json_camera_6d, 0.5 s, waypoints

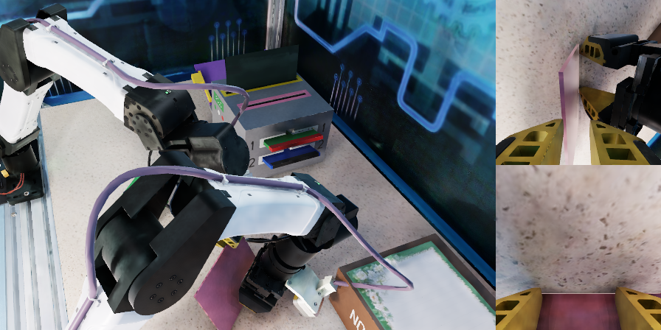R 17 209 730, -35 58 74, -42 61 -67, 54. L -33 124 681, 35 80 48, 84 -5 -54, 18. Camera 658, 3 -74 -67
{"right": {"position": [0.017, 0.209, 0.730], "rotation": [0.839, 0.544, -0.032, -0.420, 0.608, -0.674], "gripper": 0.054}, "left": {"position": [-0.033, 0.124, 0.681], "rotation": [0.414, -0.593, 0.691, 0.839, -0.047, -0.543], "gripper": 0.018}}

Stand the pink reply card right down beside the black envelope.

{"right": {"position": [0.009, 0.213, 0.737], "rotation": [0.842, 0.539, -0.010, -0.399, 0.610, -0.684], "gripper": 0.054}, "left": {"position": [-0.031, 0.124, 0.679], "rotation": [0.416, -0.595, 0.688, 0.839, -0.042, -0.543], "gripper": 0.018}}
